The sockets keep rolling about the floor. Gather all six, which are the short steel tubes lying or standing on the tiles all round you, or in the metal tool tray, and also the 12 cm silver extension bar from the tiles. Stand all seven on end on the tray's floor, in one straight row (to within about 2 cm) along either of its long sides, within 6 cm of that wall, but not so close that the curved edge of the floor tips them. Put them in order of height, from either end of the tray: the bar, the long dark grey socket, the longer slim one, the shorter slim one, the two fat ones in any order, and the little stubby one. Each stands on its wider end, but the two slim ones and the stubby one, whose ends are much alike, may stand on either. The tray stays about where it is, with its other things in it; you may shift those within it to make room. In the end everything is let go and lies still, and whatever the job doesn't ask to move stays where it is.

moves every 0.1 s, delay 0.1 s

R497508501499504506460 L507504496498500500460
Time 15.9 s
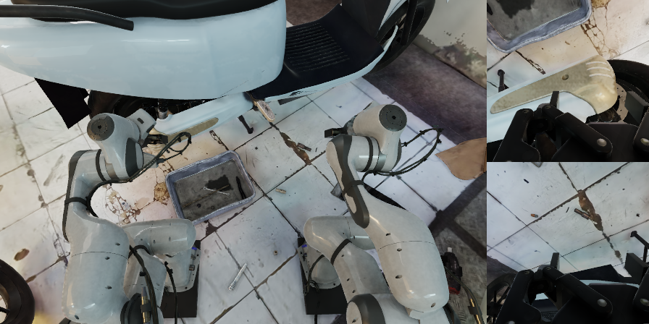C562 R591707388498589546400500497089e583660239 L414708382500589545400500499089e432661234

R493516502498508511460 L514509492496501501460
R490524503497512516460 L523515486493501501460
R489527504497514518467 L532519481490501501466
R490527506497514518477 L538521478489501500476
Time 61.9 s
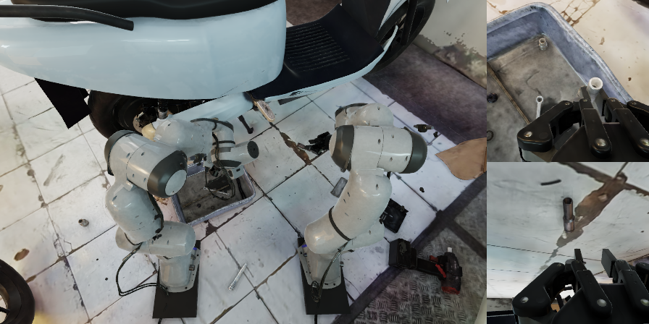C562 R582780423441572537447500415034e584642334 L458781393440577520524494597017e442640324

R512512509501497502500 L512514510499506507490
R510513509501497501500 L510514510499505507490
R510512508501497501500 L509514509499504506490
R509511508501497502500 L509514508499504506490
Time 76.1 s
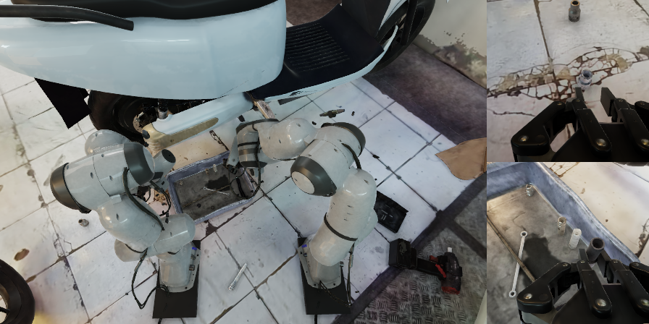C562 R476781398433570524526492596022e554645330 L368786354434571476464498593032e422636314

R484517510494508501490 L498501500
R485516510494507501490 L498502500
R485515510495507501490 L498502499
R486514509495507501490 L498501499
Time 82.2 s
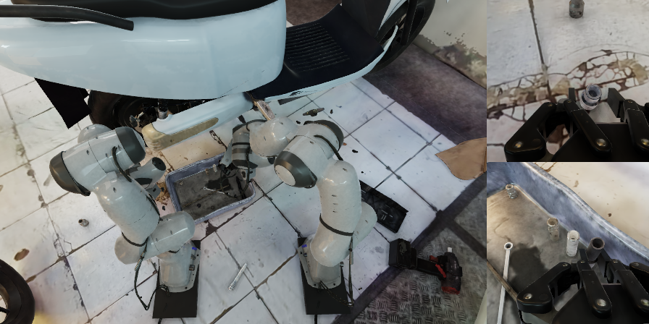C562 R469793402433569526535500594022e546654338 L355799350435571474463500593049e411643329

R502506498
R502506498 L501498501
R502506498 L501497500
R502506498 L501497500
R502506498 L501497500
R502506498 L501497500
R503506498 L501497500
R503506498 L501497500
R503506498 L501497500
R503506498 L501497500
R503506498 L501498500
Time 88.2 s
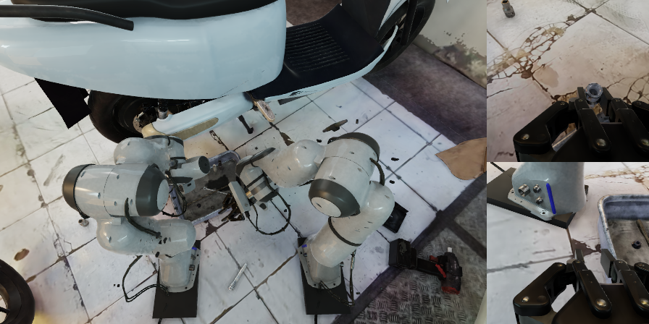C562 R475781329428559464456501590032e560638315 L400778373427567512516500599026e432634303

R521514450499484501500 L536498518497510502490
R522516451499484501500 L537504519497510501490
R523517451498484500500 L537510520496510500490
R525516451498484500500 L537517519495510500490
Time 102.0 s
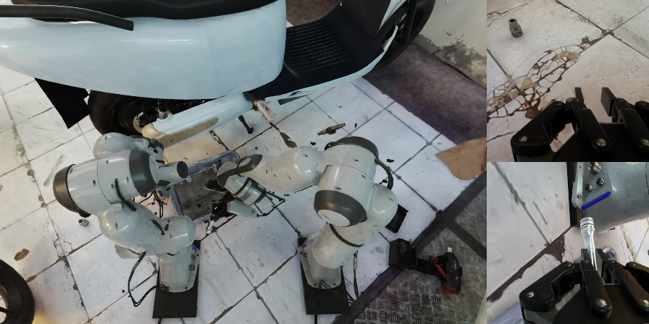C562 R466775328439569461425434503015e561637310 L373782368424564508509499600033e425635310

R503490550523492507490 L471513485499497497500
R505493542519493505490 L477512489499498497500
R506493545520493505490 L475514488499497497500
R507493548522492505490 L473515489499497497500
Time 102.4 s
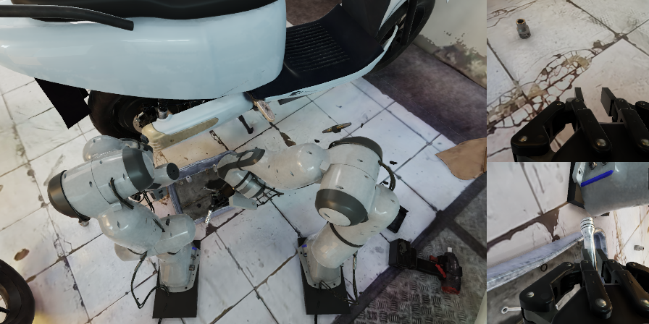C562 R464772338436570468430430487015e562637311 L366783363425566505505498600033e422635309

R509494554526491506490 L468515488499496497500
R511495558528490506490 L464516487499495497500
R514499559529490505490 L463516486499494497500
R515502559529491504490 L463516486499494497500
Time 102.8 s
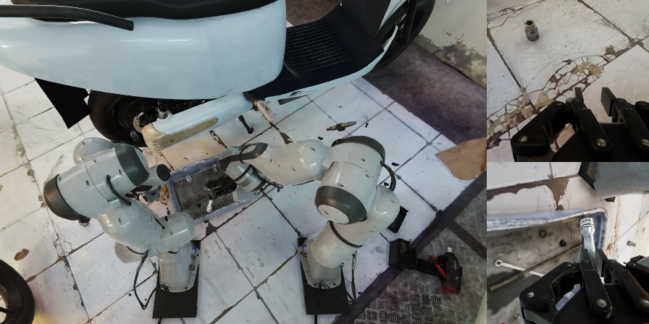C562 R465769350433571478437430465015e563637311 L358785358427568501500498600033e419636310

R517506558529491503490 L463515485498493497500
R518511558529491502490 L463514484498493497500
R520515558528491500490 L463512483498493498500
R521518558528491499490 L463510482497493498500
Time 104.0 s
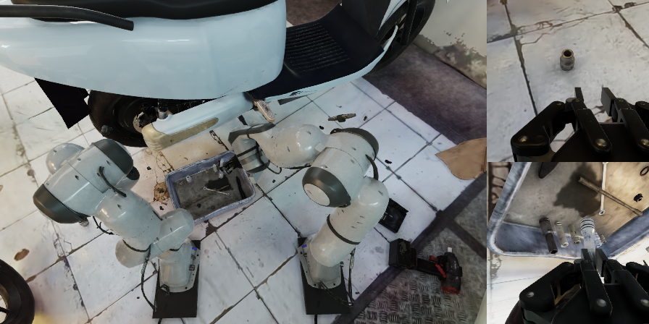C562 R474772388432573509457471415015e559640321 L332784342431571484474497597033e411638311

R519514543518494491490 L479502483497494499500
R517513535514496493490 L483503487497496499500
R515516531511497494490 L485506489497497499500
R513518527510497494490 L486508490497498499500
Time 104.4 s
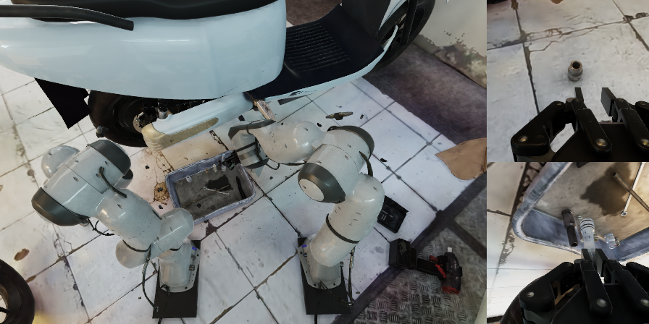C562 R476774396435574515461484409015e558642324 L328783338432571479468497595033e410638310

R513518526509497493490 L486510490497498498500
R512518525509498494490 L487510491497498498500
R512517523508498494490 L487510491497498498500
R512517522508499494490 L488510492497499499500
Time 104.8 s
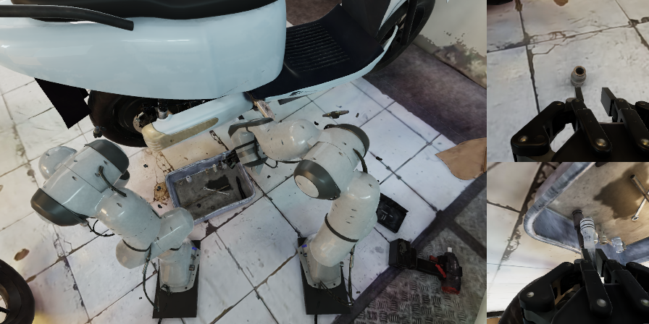C562 R476776400436574518463491407015e556644327 L325783336433571477465497594033e409638311

R513516522507499494490 L489510492497499499500
R513516521507499494490 L489510492497499499500
R513514519506499495490 L490510493497499499500
R512513517506499495490 L492509495497500499500
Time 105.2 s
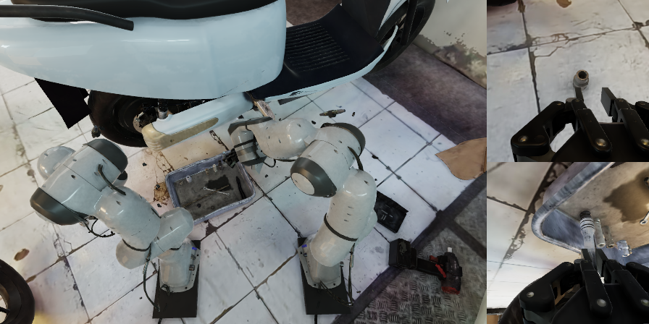C562 R477778402436575519464494407015e554645329 L323783335433571476464497593033e408638311

R512511514505500495490 L494509496497500499500
R512510513504500495490 L495509497
R512509512504500496490 L495509497
R512509511504500496490 L495508497
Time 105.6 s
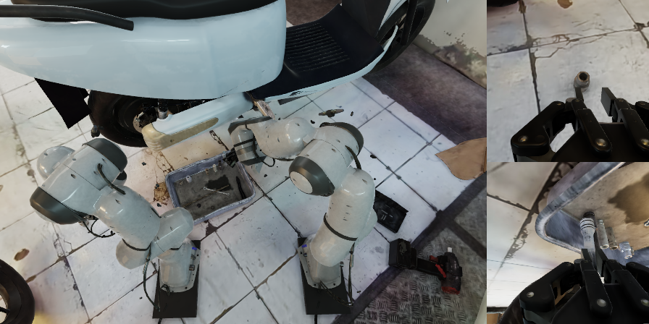C562 R477779403437575521465496406015e554646330 L323784334434571475463498593033e407639312

R510508509503500496490 L496508497
R507506507502500497490 L497506498
R503503504 L498503499
R501501502
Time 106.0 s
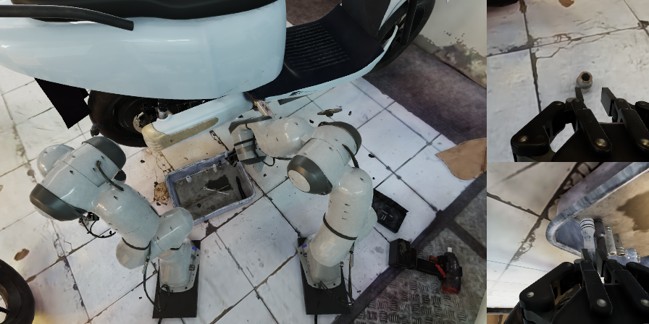C562 R479781406440576523464499407015e553646331 L322786333434571474463500593033e406640314

hold
L501498501
L501498501
L501498501
L501498501
R500498499 L501498500
R500498499 L501498500
R500498499 L501498500
R500498499 L501498500
R500498498 L501498500
R500498498 L501498500
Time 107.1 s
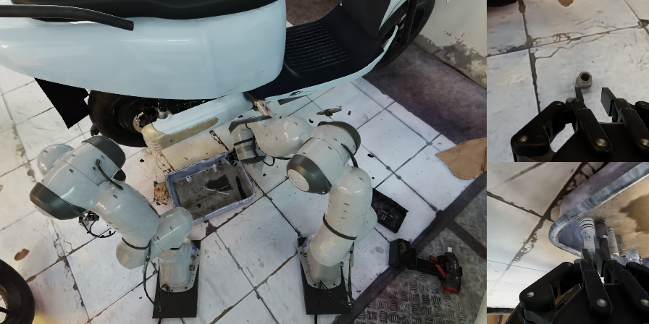C562 R480781406440577523464500407015e553647331 L321786334434571474464500593033e405640315

R499498498
R499498498
R500498498 L501500498
R500499499 L502500498
L502500498
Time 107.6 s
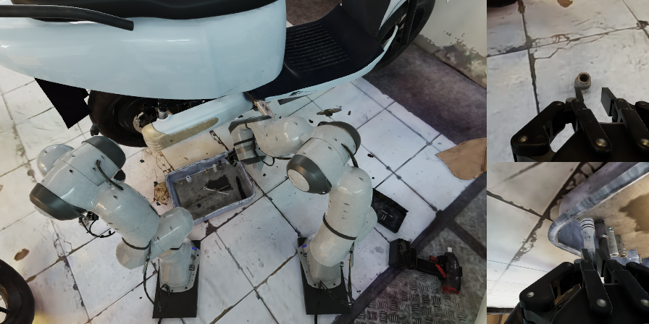C562 R479781406440576523465500406015e553647331 L321786334434571474463500593033e405640314

L502500499
hold
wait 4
L494505498500500500522
L488510496500500500522
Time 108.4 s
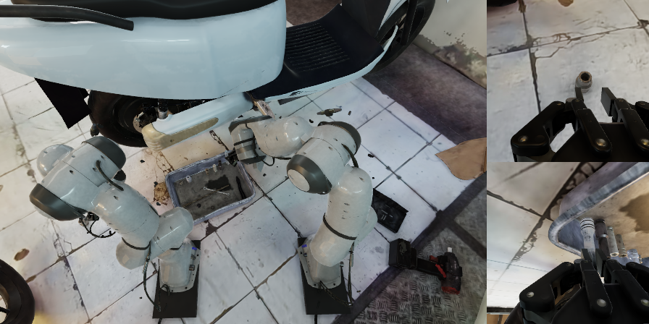C562 R479781406440576523465500406015e553647331 L322786334434571474463500593036e405640314

R500504499 L483515494500500500518
R500508499 L478520495500501500509
R500512499 L475525496
R500515499 L474527498
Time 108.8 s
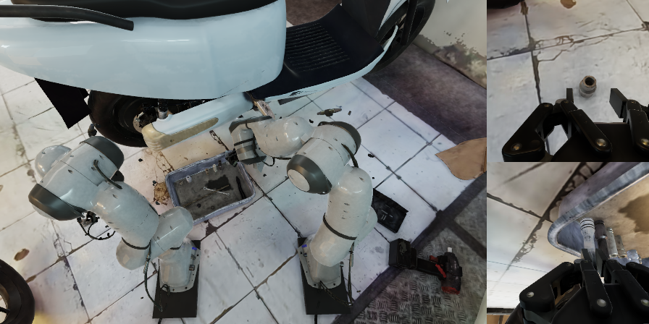C562 R480781406440577523464500407015e553647331 L319787331434571473463501593055e404640315

R499514500 L478525500
R498515501 L481524501
R497514503 L484523502
R496513503 L485522502
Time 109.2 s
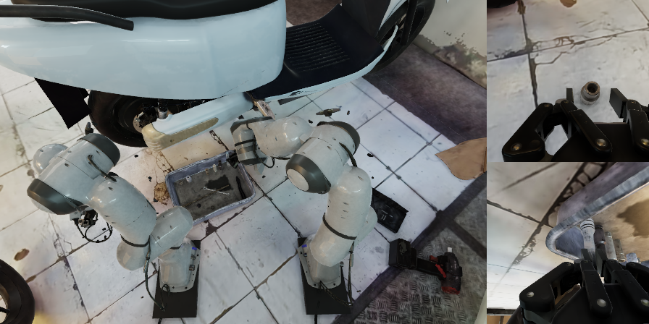C562 R481783405440577523464500407015e552647332 L315791329434570473463501593055e399643319

R496511504 L487519502
R495511505 L488518502
R495511505 L488518502
R495511506 L488519502
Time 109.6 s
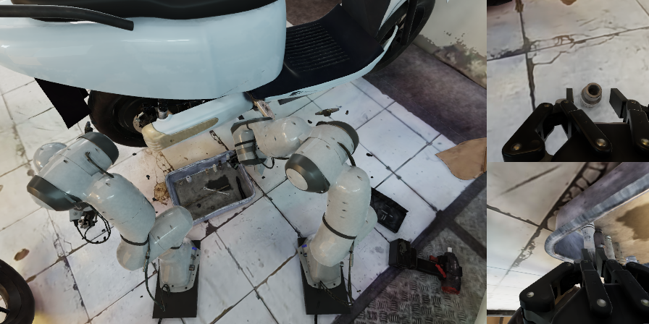C562 R481785404441577523464500407015e552647332 L313794329434570473463501593055e397645322

R495511506 L488519502
R495510507 L490518503
R494509507 L491516504
R494508508 L493514504
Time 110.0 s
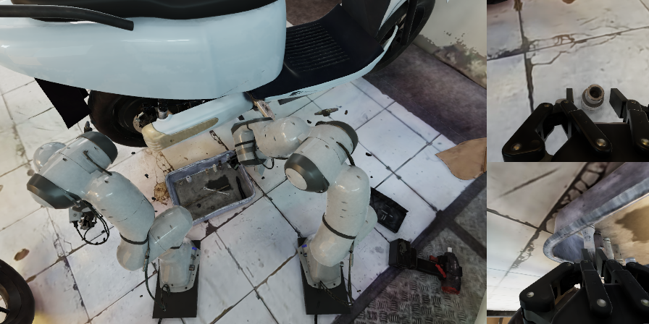C562 R481786404441577523464500407015e551648333 L312796328434570473463501593055e395647323

R494508508 L493512504
R496507508 L494511504
R497506506 L494511504
R499505503 L495510503
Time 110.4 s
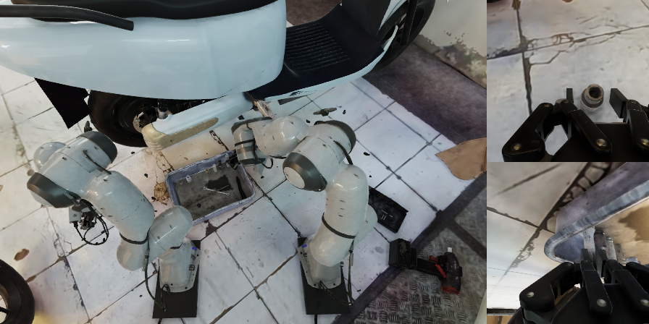C562 R480787406439576523465500407015e551649334 L311797329434571474464501593055e394648325

R500505500 L496508502
R502505497 L497505501
R502504497 L499501501
R503504497
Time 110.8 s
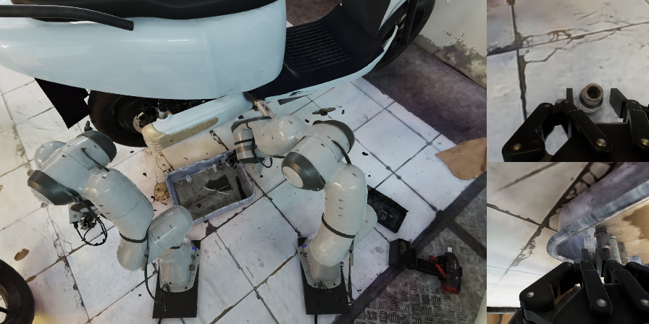C562 R479787406439576523465500407015e550649335 L310799329434571474464500593055e392650326

R503504497 L501497500
R503504497 L501497500
R503504497 L501497500
R503504497 L501497500
R503504497 L501497500
R503504497 L501497500
R503504497 L501497500
R503504497 L501497500
R503504497 L501497500
R503504497 L501498499
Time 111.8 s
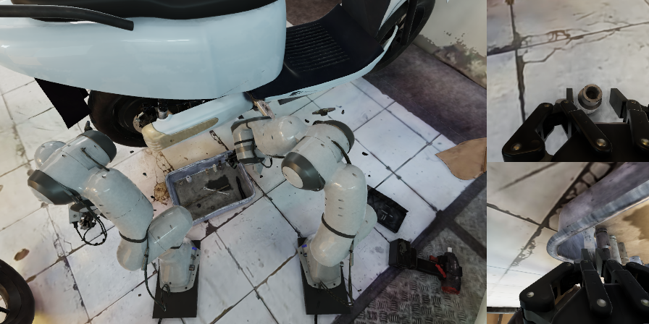C562 R479787406439576523465500406015e550649335 L310799330434571475464500593055e392650327

R503504497 L502499499
R503504497 L502500498
R503504497 L503500498
R503504497 L502500498
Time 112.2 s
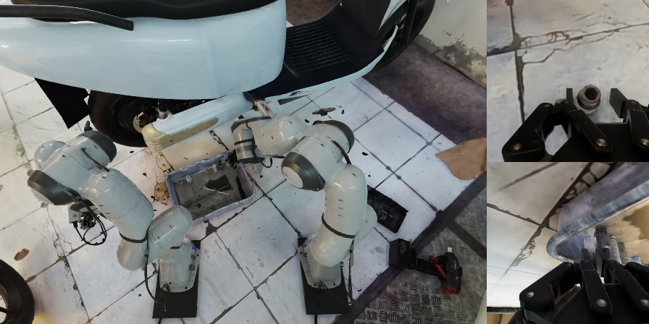C562 R479787406439576523465500406015e550649335 L310799330434571475464500593055e392650326

R503504497
R503504497
R503504497
R503504497
R503504497499500499518 L499499499499500500460
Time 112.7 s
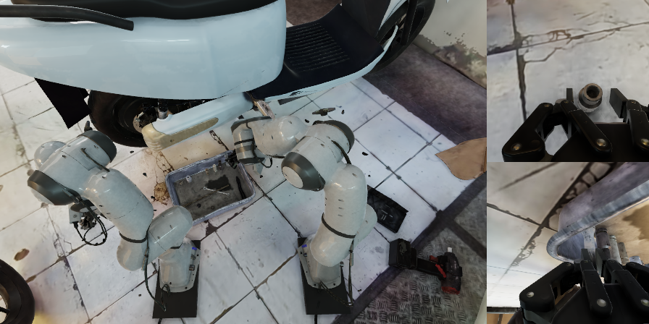C562 R479787406439576523465500406015e550650335 L310799329434571475464500593055e393649326

R503504497499500499518 L499499499499500500460
R503504497499500499518 L499500499500500500460
R501500498500500500508 L500500499500500500460
R499494500 L500500500500500500468
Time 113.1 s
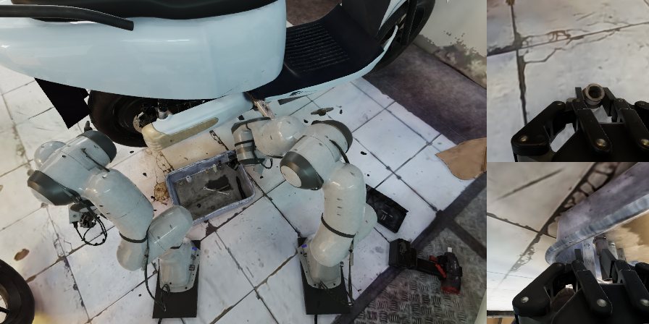C562 R480790405440577522464499407033e549650336 L310799329434571475464500593031e393649326

R498490502 L500500500500500500469
R497490502 L500500500500500500469
R498490502
R498492501
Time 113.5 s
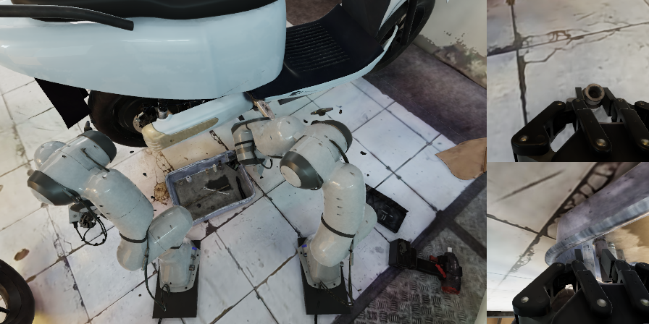C562 R480789406440577522465500406033e549650335 L310799329434571475464500593031e393649326

R499495500
R500498499
R501497498 L501495500
R502495499 L501490501
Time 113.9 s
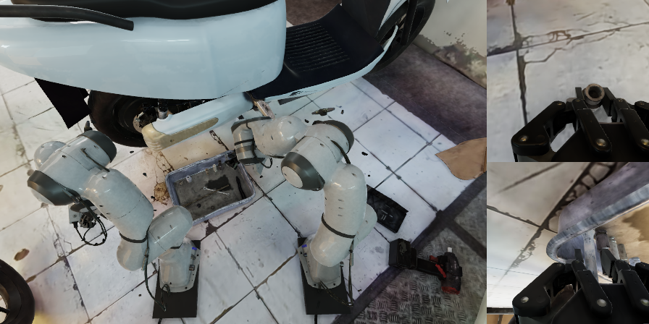C562 R479787406439576523465500407033e550650335 L310799329434571475464500593031e393649326

R503493498 L507485505501501500490
R505492497 L512482509501502499490
R507492496 L524484518502505497490
R509492495 L533486526503507496490
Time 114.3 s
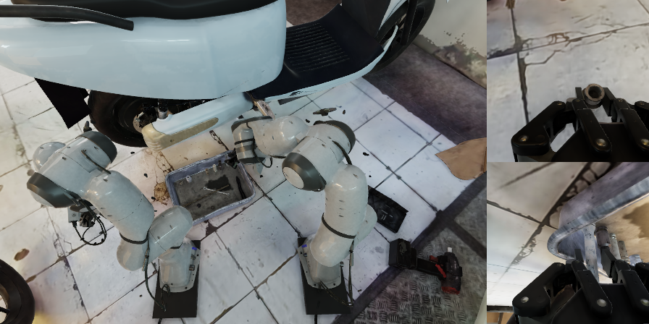C562 R479785406439575524465501407033e551649334 L312795331434572477467500594031e396647323

R510492494 L538492531503509495490
R511492495 L540496534504510495490
R511492495 L540499535504511495490
R511492495 L539501534503512495490
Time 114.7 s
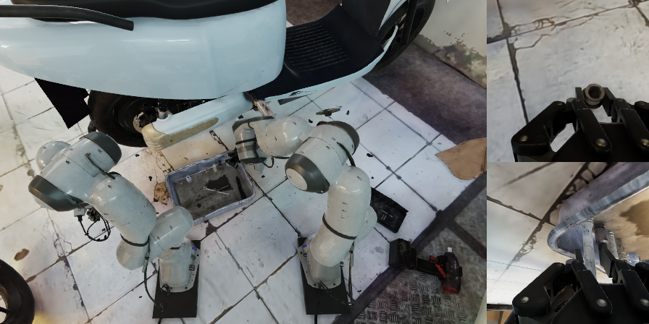C562 R480783406439575524465501406033e552647332 L322794339437576485474498597031e400644321

R512491495 L539501534503512496490
R513490495 L538500534504512496490
R514489495 L539498534504512496490
R515488495 L539497534505512496490
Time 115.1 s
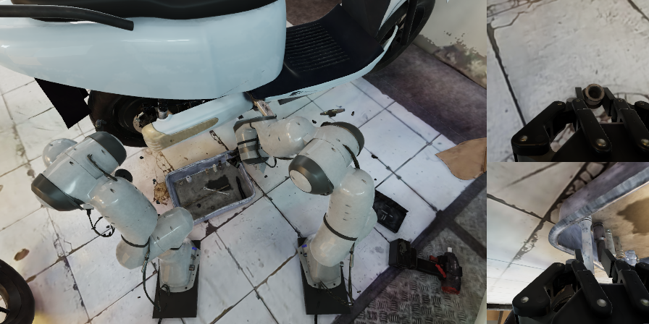C562 R482780405439575524465501406033e554645330 L333795349440580494487497599031e403642320

R517487496 L539496534505512497490
R519487497497501499500 L539495534505511497490
R523488498496502498500 L540494533505511497490
R525489499495503497500 L541493533505511497490
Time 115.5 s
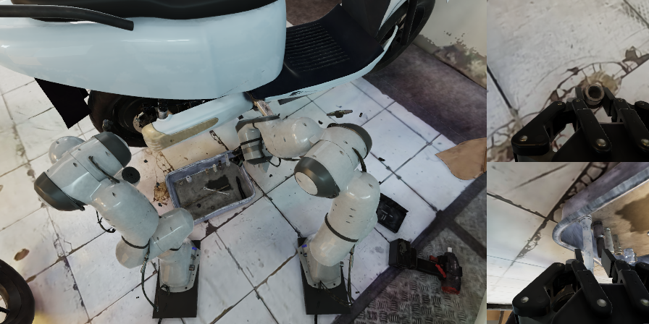C562 R487776405439576524464501407033e558643327 L345795359444583505501494600031e407641319

R529491499494503496500 L542491531505511497490
R531493498494504495500 L543489529505510497490
R533494495494505495500 L543487527506510497490
R534495492495505495500 L544484525506511497490
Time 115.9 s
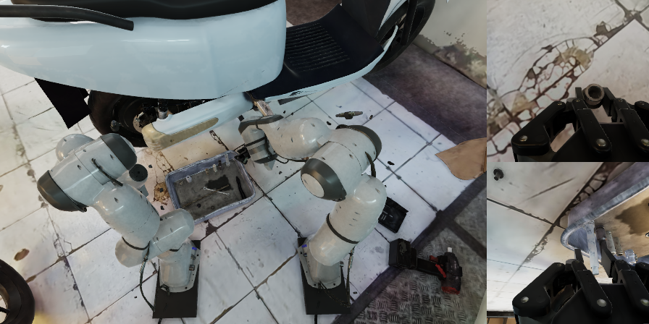C562 R493774405442578522462498407033e561641324 L356793367447584513511491599031e411639317

R534495490496505495500 L544482522507511498490
R534494488496506494500 L545480521507510498490
R534493488496506494500 L546479519507510498490
R533493487497506494500 L546478518507510498490
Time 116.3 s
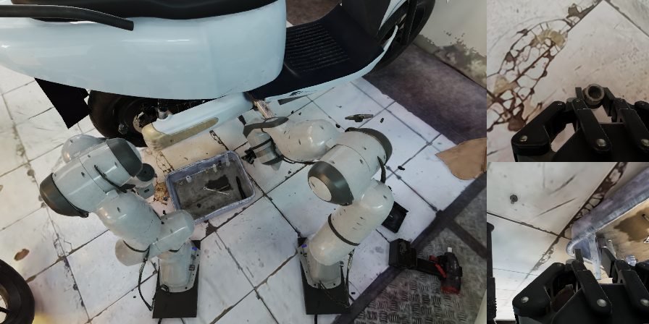C562 R502773404447582522458497409033e565639320 L368789373452585523522487597031e415637313

R533493489498506494500 L546477516507510499490
R534493490498507494500 L546476515508510499490
R535494494499508494500 L547477515508510500490
R535494497500509493500 L547478515508510500490
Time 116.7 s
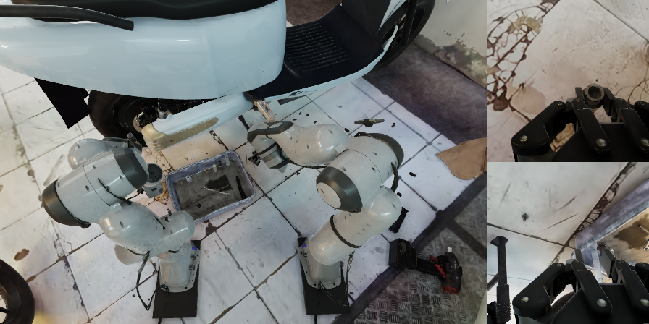C562 R510772401452585523453498412033e569637316 L381784377456584532533482593031e421635306

R533494501501509493500 L548480515508511500490
R531495504501509493500 L549482515507511500490
R528496508502509493500 L550485514507511501490
R527496511503509493500 L550487515507511501490
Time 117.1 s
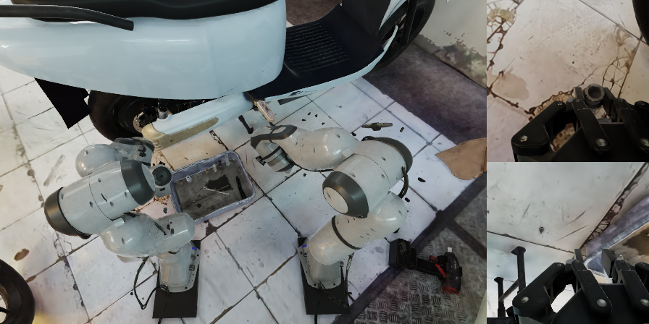C562 R519771402460587528445502416033e572636312 L394779381460582541544478587031e426634299

R524497515504509493500 L551490515507511502490
R522498518504508493500 L550492515507511503490
R519498522504508493500 L549496515507511505490
R517500526504508493500 L549498515507511506490
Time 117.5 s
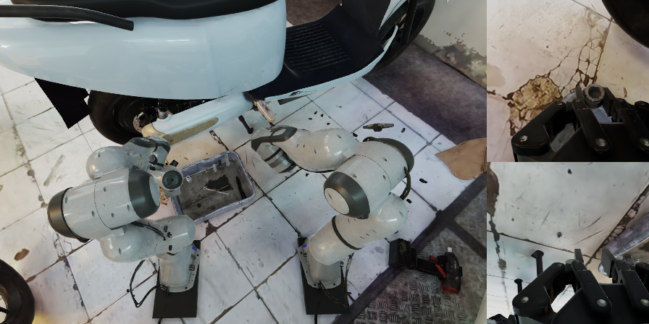C562 R526769406467588535439509421033e572636312 L409777385465580549556476579031e429634295

R515502528505508493500 L549500515506511506490
R512504532505508493500 L549503514505511507490
R509505538506509493500 L550506513504512507490
R511504544506510493500 L549513510502515509490
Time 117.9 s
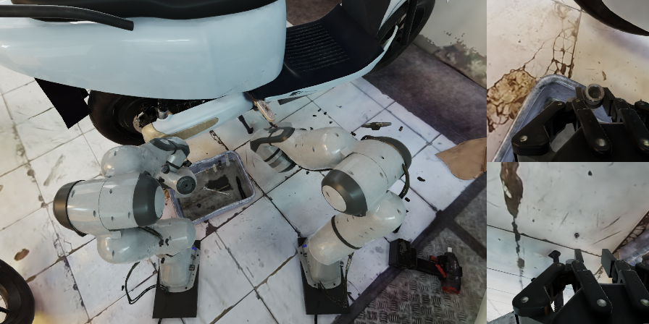C562 R530768412475587542435517426033e571636314 L423777388467575557569477569031e431634296

R513504548506510493500 L548518507501516511490
R510505539505508494500 L535517506500512508490
R515504530502507496500 L529520504498512509490
R518502522501506498500 L523520504497511509490
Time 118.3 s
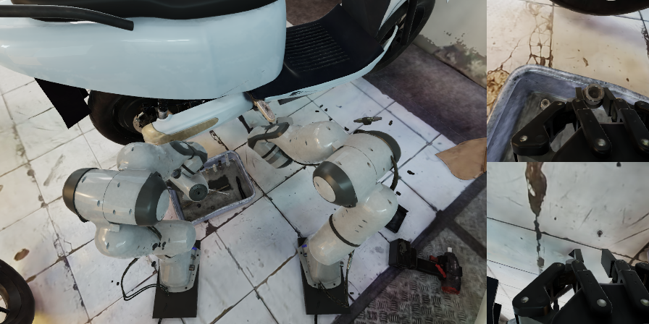C562 R534767421483586549430524433033e567638319 L434780389470572563581485557031e434634300

R519500517500505499500 L521519505497511509490
R516498513499504500500 L520520508497509507490
R511499508498503500500 L518521509498508505490
R506501502497502501500 L516520511499506504490
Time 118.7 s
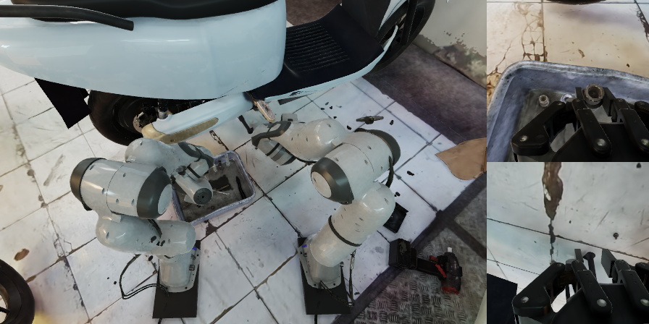C562 R542766427486585551427526437033e567638321 L437784388470571563588495548031e435635306

R503501497497501501500 L514519511499505503490
R501501495497501502500 L514518511499505502490
R501499495497501502500 L515517511500505502490
R502498496497500502500 L514516510500505502490
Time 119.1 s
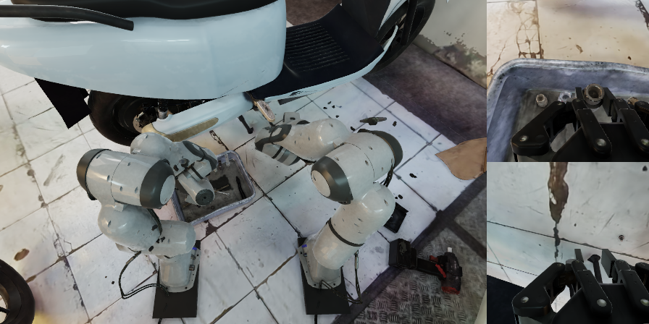C562 R544767427487586550426525438033e568638320 L438788388470571563590499544031e435636312

R502498496497500502500 L515515510500504502490
R500498496498500502500 L514512509500503501490
R498499496 L513509509
R496499496 L512507509
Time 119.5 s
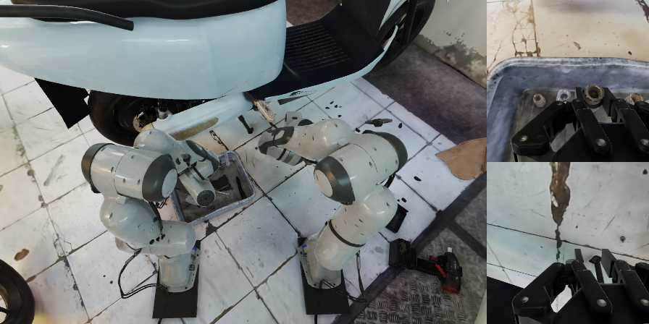C562 R545766427487586549425524438033e570637319 L439791388470571563591501542031e436637316

R495500497 L512505509
R495499498 L512505509
R496499499 L510505507
R497499499 L507505504
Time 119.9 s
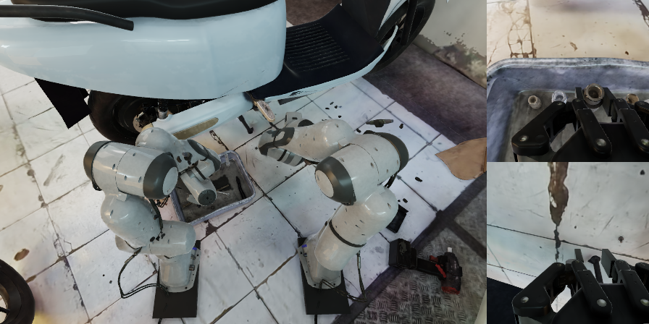C562 R545766426487586549425524438033e570637319 L440791390470571564591501541031e436637318

L503503502
hold
hold
L499498499
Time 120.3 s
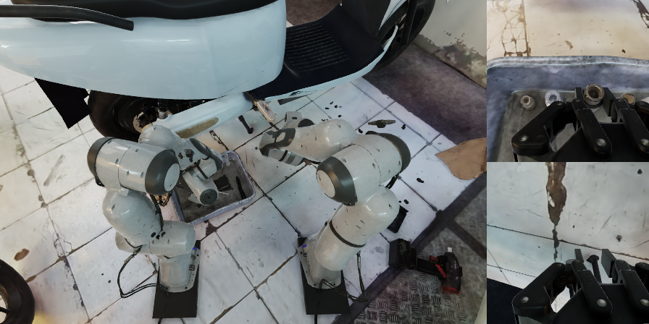C562 R544766426486587548425522438033e571637319 L442793391471571564591501541031e436638321

L499498499
L499498499
L499498499
L499498499
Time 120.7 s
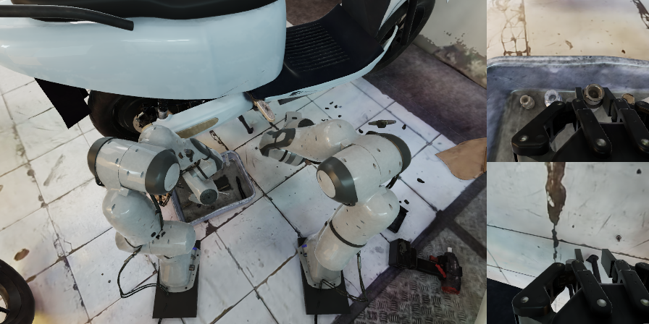C562 R544766426486587548425522438033e571637319 L442792391471571564591500541031e436638321

L499498499
L499498499
L499498499
L499498499
L499498499
L499498499
L499498499
L499498499
L499498499
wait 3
